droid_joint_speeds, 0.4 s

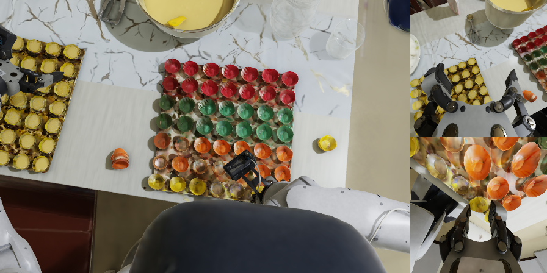R joints -17 -44 -14 -126 -24 40 64, 251 -101 41, 12 13 -98, 73 -69 0, 42. L joints 81 -65 -124 -99 42 -47 -66, 459 441 195, 76 -32 -56, -40 -92 -1, 121. Camera 184 29 980, 19 3 -98, 15 -99 0

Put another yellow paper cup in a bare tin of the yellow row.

[0.04, 0.06, 0.09, -0.07, 0.02, -0.04, 0.11, 0.57, 0.00, 0.00, 0.00, 0.00, 0.00, 0.00, 0.00, 0.00]
